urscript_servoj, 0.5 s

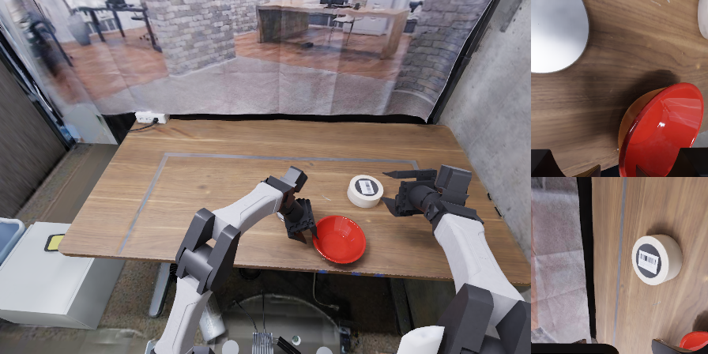R joints -17 90 70 -16 -21 77, 452 -282 214, 82 12 -55, -55 -6 -83, 72. L joints -32 128 105 -46 23 -46, 358 -85 66, 7 -51 -86, 14 -85 51, 38. Camera -59 23 824, 65 4 -75, 6 -100 -1
servoj([-0.2943, 1.5781, 1.2297, -0.2833, -0.3601, 1.3360]) # right
rq_move(9) # right
servoj([-0.5561, 2.2316, 1.8272, -0.7986, 0.3982, -0.7956]) # left
rq_move(123) # left

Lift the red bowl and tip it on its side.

rq_move(4) # right
servoj([-0.5703, 2.2676, 1.8234, -0.7481, 0.3914, -0.8231]) # left
rq_move(124) # left
